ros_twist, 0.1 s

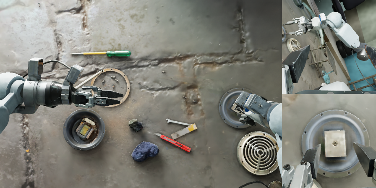R 426 -318 66, 29 17 -94, 87 -45 19, 52. L 361 70 334, 1 -100 1, -42 1 91, 83. Camera 136 -5 1332, 24 2 -97, 8 -100 0

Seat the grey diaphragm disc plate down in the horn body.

right_twist: {linear: {x: 0.008, y: -0.015, z: -0.045}, angular: {x: 0.00, y: 0.00, z: 0.00}}
right_gripper: {position: 0.053}
left_twist: {linear: {x: 0.000, y: 0.000, z: 0.000}, angular: {x: 0.00, y: 0.00, z: 0.00}}
left_gripper: {position: 0.082}
